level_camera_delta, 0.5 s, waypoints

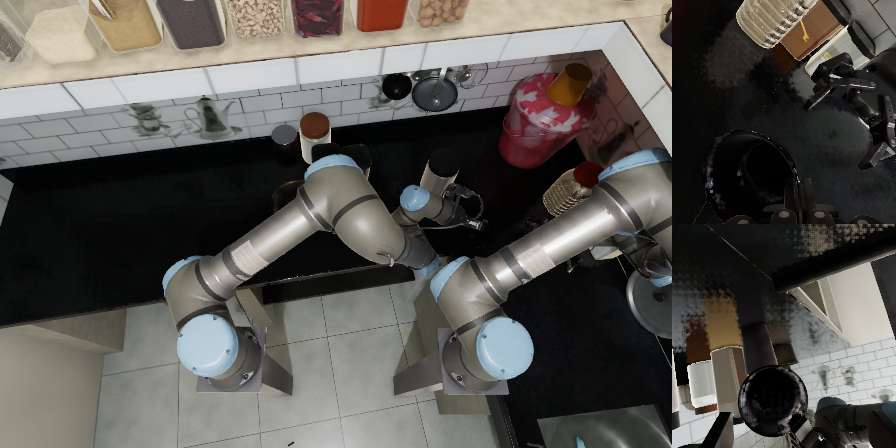R 594 1109 523, -93 34 11, -19 -21 -96, 88. L 477 1085 547, 84 54 -2, 41 -66 -63, 4. Camera 1276, 0 89 46, 100 0 0

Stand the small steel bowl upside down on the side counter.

R500500500500500500500 L557503476449485488496
